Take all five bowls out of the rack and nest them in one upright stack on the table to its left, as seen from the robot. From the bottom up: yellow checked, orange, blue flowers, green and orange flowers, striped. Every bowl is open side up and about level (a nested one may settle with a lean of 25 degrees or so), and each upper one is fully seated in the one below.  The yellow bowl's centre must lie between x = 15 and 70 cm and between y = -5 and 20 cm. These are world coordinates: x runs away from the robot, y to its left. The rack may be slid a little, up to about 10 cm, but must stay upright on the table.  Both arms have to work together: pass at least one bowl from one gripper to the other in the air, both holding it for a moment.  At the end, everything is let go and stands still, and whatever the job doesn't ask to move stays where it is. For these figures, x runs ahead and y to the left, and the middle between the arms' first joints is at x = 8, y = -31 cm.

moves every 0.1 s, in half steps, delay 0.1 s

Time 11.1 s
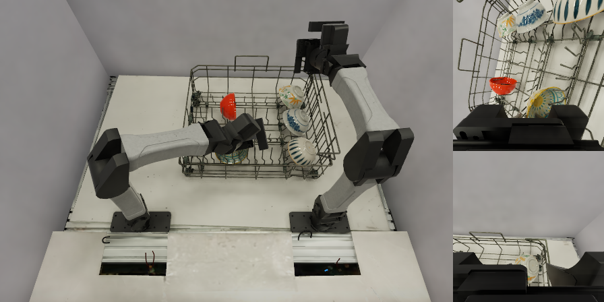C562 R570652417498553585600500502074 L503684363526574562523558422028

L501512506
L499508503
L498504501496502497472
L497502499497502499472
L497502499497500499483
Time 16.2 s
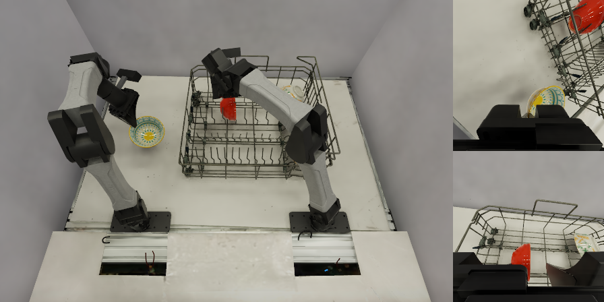C562 R504675404508571570599487502074 L417688375541591503582465455003

R496558488489504488500 L495530494489490483497
R496556493489504488500 L496524493489490483497
R496556493489504488500 L496522493487490484497
R496552493489502488500 L499518494488490486497
R499550494490502489500 L503512494491492487497
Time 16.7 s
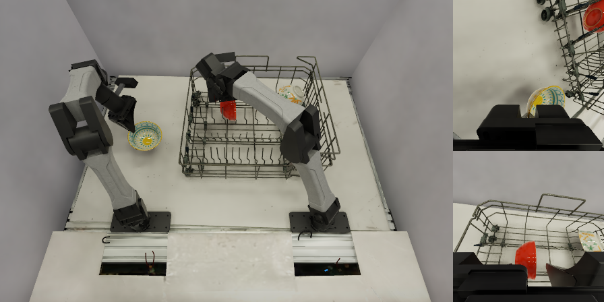C562 R502678403510572569599485501074 L414695374544590498583459461003

R501546493490502489500 L504506495494492488497
R502546495490502489500 L503502496496492488497
R500546496490502489500 L502504495495492487497
R499548494490502489500 L502504495494492488497
R501548493492500489500 L504500495494492488497
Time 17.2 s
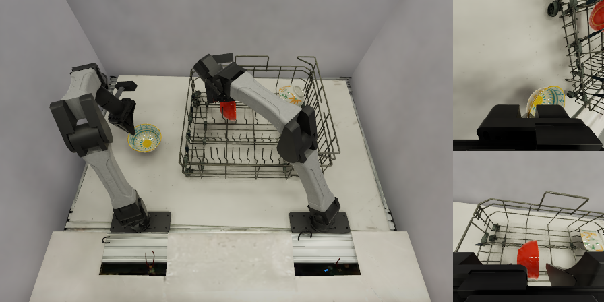C562 R501679403510572568599485501074 L412699374545589496583457464003

R505546493492500489500 L507494496496492488497
R506544495492500489500 L510488497499494489497
R509544495492502489500 L510484497502494490497
R509544495492502489500 L510484497502494490497
R507542496493500490500 L510484497500494491497
